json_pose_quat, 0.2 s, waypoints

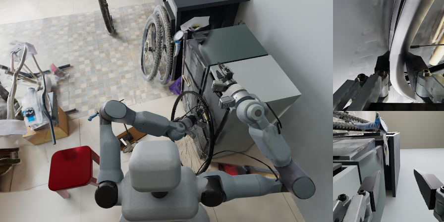R 513 -298 912, 97 21 -14, 14 3 99, 46. L 499 -294 578, 66 -70 -28, -7 31 -95, 19. Camera -145 -39 1574, 54 0 -84, -3 -100 -2
{"right": {"position": [0.513, -0.298, 0.912], "rotation": [0.411, 0.476, 0.588, 0.509], "gripper": 0.046}, "left": {"position": [0.499, -0.294, 0.578], "rotation": [0.267, -0.231, 0.765, -0.538], "gripper": 0.019}}

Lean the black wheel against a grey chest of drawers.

{"right": {"position": [0.514, -0.297, 0.912], "rotation": [0.410, 0.477, 0.588, 0.509]}, "left": {"position": [0.499, -0.294, 0.577], "gripper": 0.046}}
